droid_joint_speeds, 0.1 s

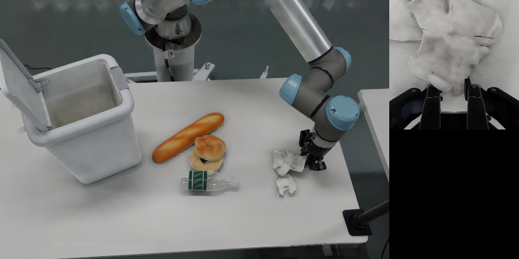R joints 162 -134 -77 -59 90 125, 349 656 14, 0 0 -100, -80 -61 0, 29. Camera 880 498 965, -44 -20 -88, -43 91 1

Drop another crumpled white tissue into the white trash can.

[0.00, 0.01, 0.00, -0.01, 0.00, -0.05, 1.00]
